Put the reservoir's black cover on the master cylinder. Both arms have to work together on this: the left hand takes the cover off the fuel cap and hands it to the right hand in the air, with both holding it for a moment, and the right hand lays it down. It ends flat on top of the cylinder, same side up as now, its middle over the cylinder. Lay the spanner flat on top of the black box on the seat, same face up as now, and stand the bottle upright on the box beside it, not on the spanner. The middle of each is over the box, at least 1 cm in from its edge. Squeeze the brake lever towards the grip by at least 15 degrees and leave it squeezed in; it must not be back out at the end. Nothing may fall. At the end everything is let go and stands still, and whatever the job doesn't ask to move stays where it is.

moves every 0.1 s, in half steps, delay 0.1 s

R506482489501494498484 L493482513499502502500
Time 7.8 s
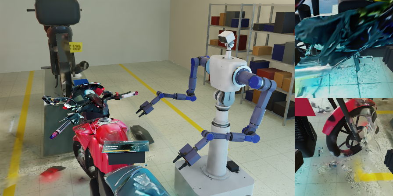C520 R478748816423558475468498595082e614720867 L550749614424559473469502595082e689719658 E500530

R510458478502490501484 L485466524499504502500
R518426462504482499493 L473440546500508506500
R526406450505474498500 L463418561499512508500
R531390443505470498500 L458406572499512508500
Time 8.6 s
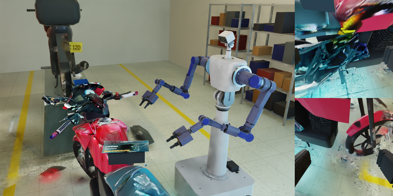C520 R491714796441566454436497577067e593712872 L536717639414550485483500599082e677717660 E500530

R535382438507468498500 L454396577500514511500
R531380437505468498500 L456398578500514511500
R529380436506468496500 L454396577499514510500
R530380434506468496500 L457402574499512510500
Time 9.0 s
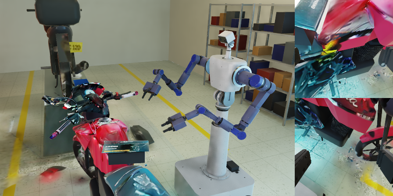C520 R499691784456571445419496559067e574701866 L526695655410543495494500600082e664714662 E500530

R528380433505466498500 L458404570499512510500
R526380433505466498500 L468428554500510506500
R524380432505468498500 L476446538501506504500
R523380430505468498500 L490472518
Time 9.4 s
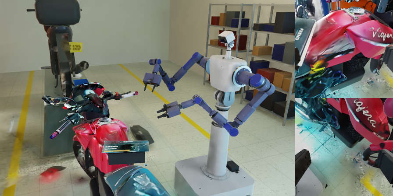C520 R505668770473575440407497538067e556684853 L519679667407537501501500600082e654710664 E500530

R521380429506468496500 L498494506
R519386433504470495500
R518390436503470497500
R515414452503478499500
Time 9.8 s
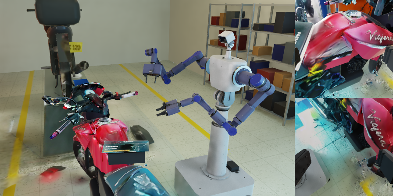C520 R509646756491578438401500515067e545663839 L519678668407537501501500600082e652709665 E500530

R511436463503484499500
R504468482502492501500e489458496
R502484494e492482510
R499494502
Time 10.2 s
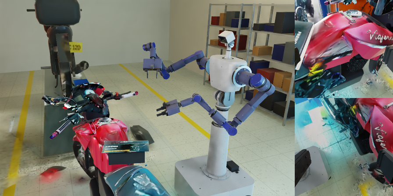C520 R511638751496579439400501507067e542652833 L519678668407537501501500600082e652709665 E500530

R498494499
R498496499
R500496500
R500494500
R500494500
R498494499
R498496499
R500496500
R500494500
R498494499
R498494499 B505500497
R500494500 B510500495
R500496500 B515500494
R498496499 B518500493
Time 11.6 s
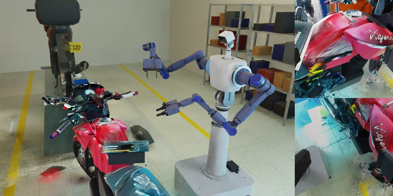C520 R509638751496579439400501508067e541652834 L518678668407537502502500600082e650709664 E500530

R498494499 B520499493
R500494500 B520499493
R500494500 B520499493
R498494499 B520499493
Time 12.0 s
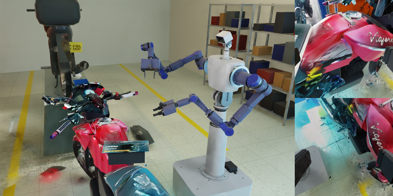C520 R505638751495579439400501509067e537652834 L512678668407537503503500600082e645709663 E500530

R498494499 B520499493
R500496500 B520499492
R500496500 B520499492
R498494499 B520499492
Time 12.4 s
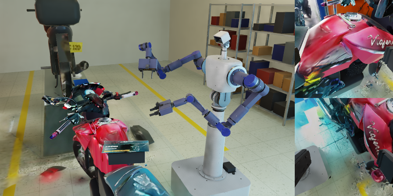C520 R500638752494579439401501511067e534652834 L506678668407537504504500600082e638709661 E500530

R498494499 B520499492
R501494498 B520499493
R500494500 B519499493
R500494500 B519499493
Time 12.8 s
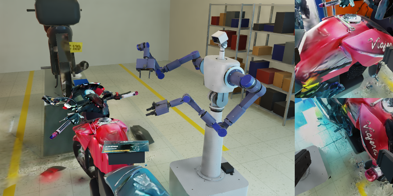C520 R495638753493579439401501512067e530652834 L500678669407537505506500600082e632709660 E500530

R498496499 B519499493
R498496499 B520499492
R500494500 B520499492
R500494500 B520499492
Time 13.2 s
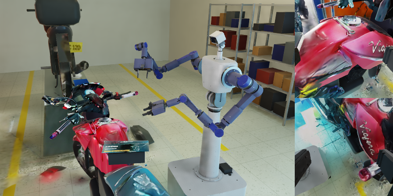C520 R490638753492579439401501514067e526652834 L494678670407537507507500600082e626709659 E500530

R498494499 B520498493
R499494498 B520498493
R500494500 B520498493
R500494500 B520499493
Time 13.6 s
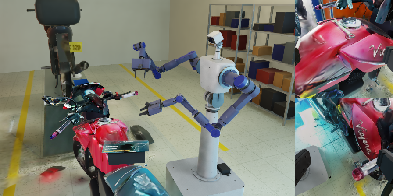C520 R486638754492579440401501515067e523652834 L488678670407537508508500600082e621709658 E500530

R500496500 B520499492
R500496500 B520499492
R498494499 B520499492
R498494499 B520499492
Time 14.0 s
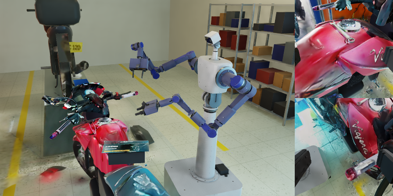C520 R481638755491579440401501516067e519652835 L482678671408537509510500600082e614709657 E500530

R500494500 B520499493
R500496500 B520499493
R499496498 B520499493
R498494500 B520499493
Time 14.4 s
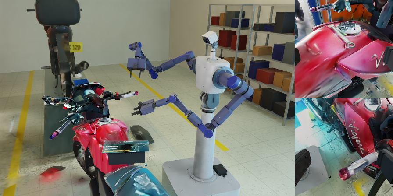C520 R475638756490579440402501518067e515652835 L475678672408537511511500599082e607709655 E500530

R500494500 B519499492
R500494500 B519499492
R500494500 B519499493
R498494500 B520499493
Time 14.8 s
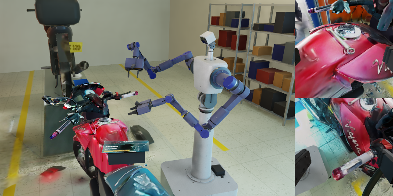C520 R471638757489579440402501519067e511652835 L470678673408537512513500599082e601709655 E500530

R498496500 B520499493
R500496500 B520499493
R500494500 B520499492
R498494500 B520499492
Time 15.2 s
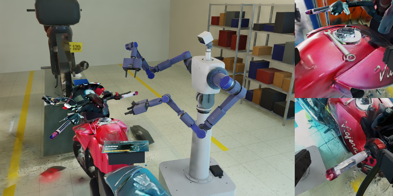C520 R466638758488579440402501520067e508652836 L464678674408537513514500599082e595709654 E500530

R498494500 B520499492
R500494500 B520499493
R500494500 B520499493
R498496500 B520499493
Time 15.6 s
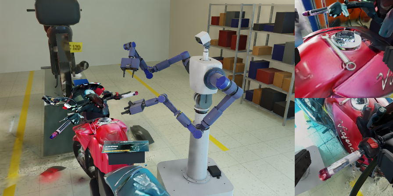C520 R461638759487579440402501522067e504652836 L458678675408537514515500599082e589709653 E500530

R500496498 B520499492
R500494500 B520499492
R498494500 B520499492
R498494500 B520499492
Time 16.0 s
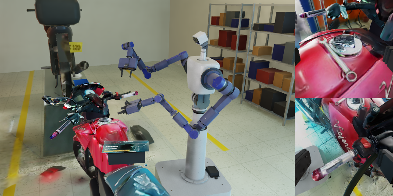C520 R456638760487579440403501523067e500652837 L452678676408537516517500599082e582709652 E500530

R500494500 B520499493
R500494500 B520499493
R498496500 B520499493
R498494500 B520499493
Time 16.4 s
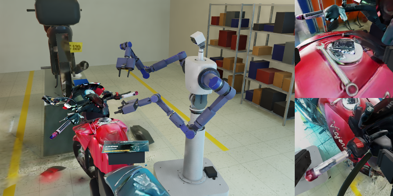C520 R451638761486579441403501525067e497652837 L446678678409537517518500598082e576709652 E500530

R500494500 B520499492
R500496500 B520499492
R500496500 B520499492
R498494500 B519499493
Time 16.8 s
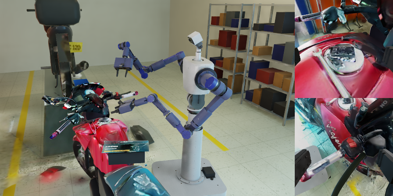C520 R447638763485579441403501526067e493652838 L440678679409537518520500598082e570709651 E500530

R498494500 B519499493
R500494500 B519499493
R500494500 B515499495
R498494500 B510499496
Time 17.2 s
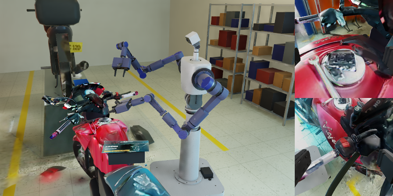C520 R442638764484579441404501527067e490652839 L434678680409537519521500598082e565709651 E500530

R498496500 B506499498
R500494498
R500494500
R500494500 E574573
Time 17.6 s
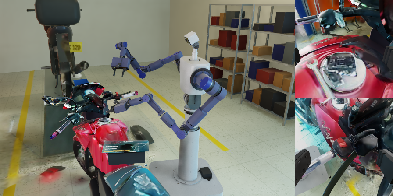C520 R441638764484579441404501527067e489652839 L433678681409537520521500598082e563709651 E502532

R498496500 E574573
R498496499 E532531
R500494500
R500494500
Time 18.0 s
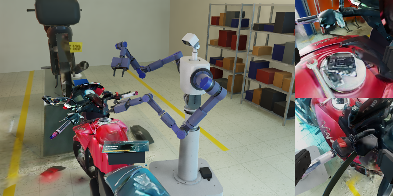C520 R441638764484579441404501527067e488652839 L433678681409537520521500598082e563709651 E515545

R498494499
R498494499 L488520502
R500496500 L477538503500502500500
R500496500 L472554504
R500494500 L470564505500502500500
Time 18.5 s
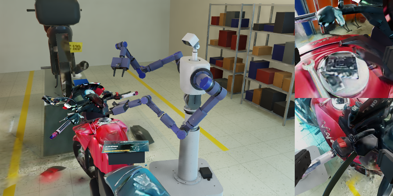C520 R441638764484579441404501527067e488652839 L429684682409537521522500598082e564709651 E515545

R498494499 L477560503
R498494499 L487550501
R500494500 L493538501
R500494500 L496528500
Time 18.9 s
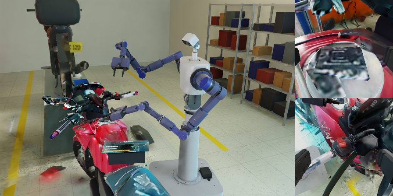C520 R441638764484579441404501527067e488652839 L425695683410537521523500597082e566711651 E515545

R498496499 L498514499
R498496499
R500494500
R500494500
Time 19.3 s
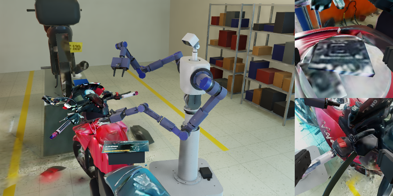C520 R441638764484579441404501527067e488652839 L425697683410537521523500597082e566711651 E515545

R498494499
R498494499
R500494500
R500494500
R500494500
R500496500
R498496499
R498494499
R500494500
R500494500 L500498500500502500493
R498494499 L500500500500502500493
R498494499 L500500500500500500486
R500496500 L500500500500500500486
R500496500 L500500500500500500486
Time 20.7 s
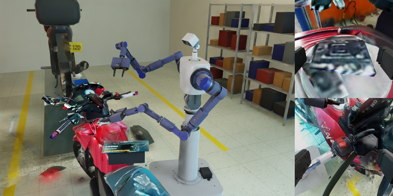C520 R441638764484579441404501527067e488652839 L425697682410537522523500597064e567711650 E515545

R498494499 L500500500500500500486
R498494499 L500500500500500500486
R500494500 L500500500500500500486
R500494500 L500500500500500500493
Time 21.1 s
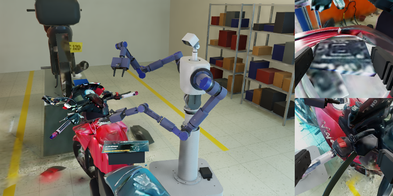C520 R441638764484579441404501527067e488652839 L425697682410537522523500597056e567711650 E515545

R498496499 L499500502500500500493
R498494499 L502480501500500500493
R500494500 L502460501
R500496500 L503428503500504500490
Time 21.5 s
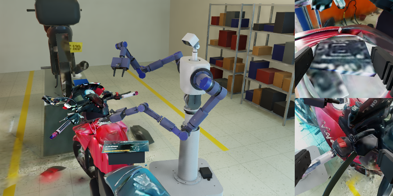C520 R441638764484579441404501527067e488652839 L425694682410537521523500597056e564710649 E515545

R498494499 L506404507500510500490
R498494499e497492516 L518400514499524502490
R500494500e496490520 L530410521500536500490
R505498483500496500512 L540430528502548501490
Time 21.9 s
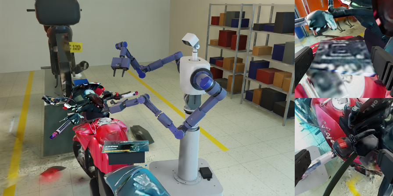C520 R441638764484579441404501527067e488651839 L430675686415538536539500592056e556704642 E515545

R511502463502492501512 L547446533502556501490
R520504431504486502505 L551456532500560500490
R529508406504482502500 L553458533500560500490
R536510389504480500500 L555460534503560499490
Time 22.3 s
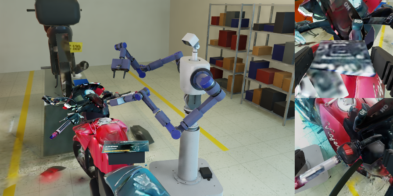C520 R445641752490581442402501519078e489649833 L440666694439537570575501566056e547696629 E515545

R538512384506478500500 L555458534503562499490
R536510387506478502500 L552460532500558500490
R534510393506480502500 L548460531500554500490
R529506410504482500500 L539466525501546498490
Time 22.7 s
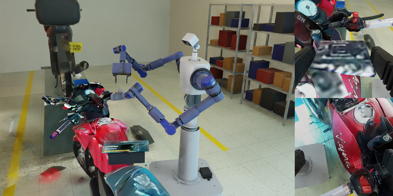C520 R452644729499583445400501503078e491644819 L451659701474538589596500528056e538686625 E515545

R525504426504486500500 L533472520500538500490
R516502446502490501500 L524480516502526501490
R512500462501492503500 L517484511502518501490
R506496481 L508492506500510500490
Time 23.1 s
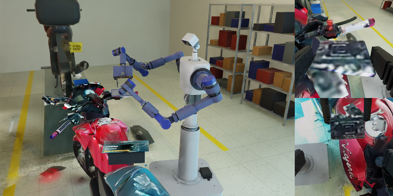C520 R456646717504585447400501495078e493639810 L457655704494537593600500507056e531679627 E515545

R500494494 L503496503
R498494499
R500494500
R500494500
R498494499
R498496499
R498496499
R498494499
R499494497
R501494498
R500494500
R498494499
R497512486
R497528475
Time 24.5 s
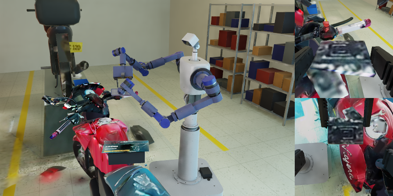C520 R456647715504585447400501494078e494639808 L457654704495537593600500505056e530678628 E515545

R499536471500502500500
R499536471
R501526477
R501516483
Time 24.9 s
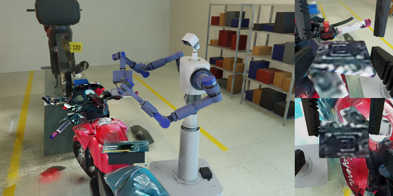C520 R456655710504585447400502495078e495641806 L457654704495537593600500505056e530678628 E515545

R499506491499500502493
R499498497499500502493
R498494499499500502486
R498494499499500502486
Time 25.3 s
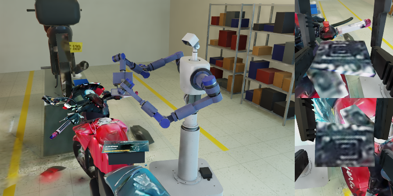C520 R456656709504585447400502495065e496642806 L457654704495537593600500505056e530678628 E515545

R498494499499500502486
R499496497499500502486
R499498497499500502486
R498498499500500500486
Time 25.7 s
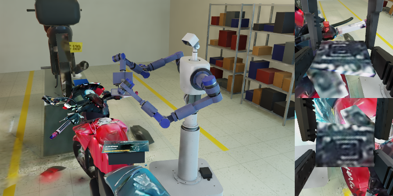C520 R456656709503585447400501495055e496642806 L457654704495537593600501505056e530678628 E515545

R498496499500500500493
R498496499499500502493
R500496500499500502493
hold
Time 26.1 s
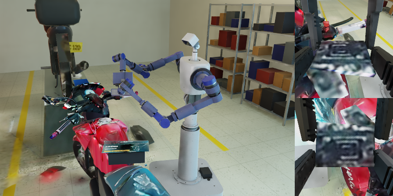C520 R456656709503585447400501496055e496642806 L457654704495537593600501505056e530678628 E515545

hold
hold
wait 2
L501500498500500500514
L500500500500500500513
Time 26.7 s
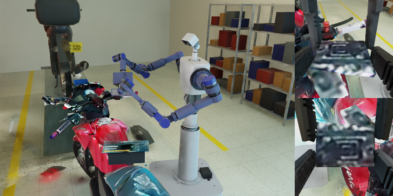C520 R456656709503585447400501495055e496642806 L457654704495537593600500505058e530678628 E515545

L500500500500500500508
hold
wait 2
L500494480
L502490460
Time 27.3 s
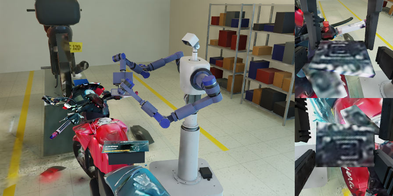C520 R456656709503585447400501495055e496643806 L457654703495537593600500505068e531677626 E515545

R497498523 L500490448499494497500
R495496543500502500490 L498492447496488494500
R471498575500514500490 L495506461491478490493
R449500596500524500490 L491516475489468485493
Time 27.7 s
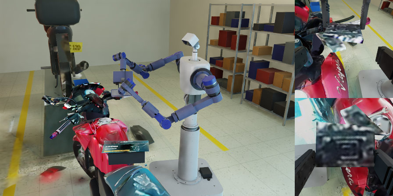C520 R454655716501584447400500499055e494645812 L457652693488540591599495515064e533678622 E515545

R427504608500534500490 L489528485485456479486
R418506609500540500490 L486534486482448475486
R417508606500540500490 L486538486482448475486
R418506602500540500490 L486538486482448475486
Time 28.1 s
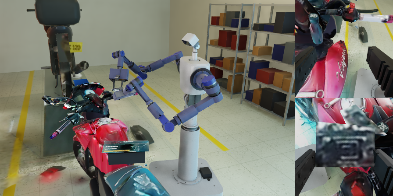C520 R438656739487585448403501526055e491650826 L454658690467554577584481550044e536681619 E515545

R427508591500536500490 L486536486480446474486
R435510581500530500490 L487534484480446474488
R451528560500522500490 L488534486482448475494
R464544544500516500490 L488534486482448475500
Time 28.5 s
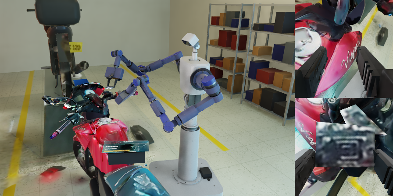C520 R426658754476585452411501546055e490653834 L452666687454570555556475579028e536680619 E515545

R483552525500510500490 L488532486481448473500
R494552510e514540504 L488530486481448473500
R499542502e512532496 L488530486481448473500
R500530500 L490532487481448473500
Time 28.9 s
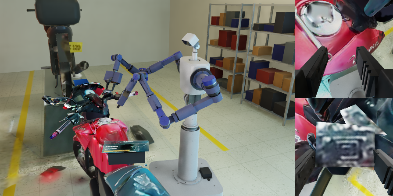C520 R422670759473585455414501552055e492660838 L449674683456587523510480597027e529673628 E515545

R500514500 L489528489482450475500
R500504500 L490526492483454478500
L492522492485462479500
L494516493488468482500
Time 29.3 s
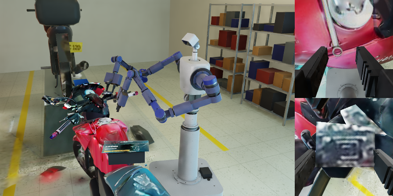C520 R422671759473585454414501551055e492662838 L448681681469595498473493596027e523666638 E515545

L495510496492476488500
L497508497494484493500
L498504499497494497500
hold
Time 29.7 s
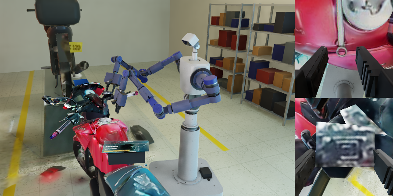C520 R422671759473585454414501551055e492662838 L447683680476597491460499592027e521663644 E515545

hold
hold
R500500500500500500514
R500500500500500500512
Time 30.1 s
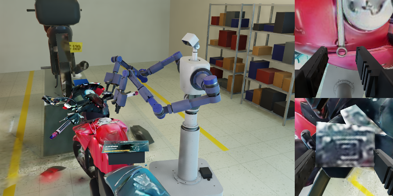C520 R422671759473585454414501551057e492662838 L447683680476597491460499592027e520662644 E515545

R500500500500500500507
hold
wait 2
R505482509
R508464516
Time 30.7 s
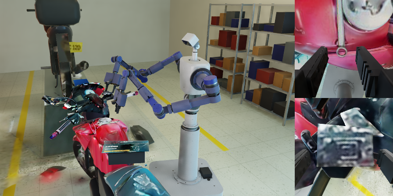C520 R423670759473585454414501551067e492662839 L447683680476597491461499592027e520662644 E515545

R517450527
R524444536501498498500
R538470549503496497493
R551500558505494498493
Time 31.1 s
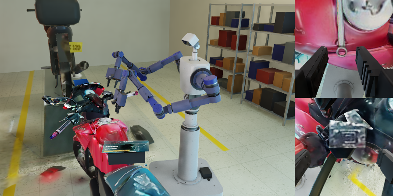C520 R428659766474585454413501549063e491660843 L447682680476597491460499592027e520662644 E515545

R568524576508490497486
R578532587509488495486
R574548577506490496486
R562558563505492498486
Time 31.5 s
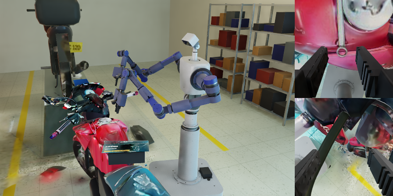C520 R441665780480588456410501543045e494666853 L447682680476597491460499592027e521662644 E515545

R545570538505496498486
R530578517503498499486e535544545
R517564505501500498486e528532536
R511548505501500498486
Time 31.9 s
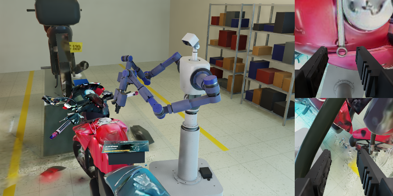C520 R451681787483589459409501541020e501676863 L447682680476597491461499592027e520662644 E515545

R504524500500500500488
R502508501500500500491
R500500500500500500494
hold
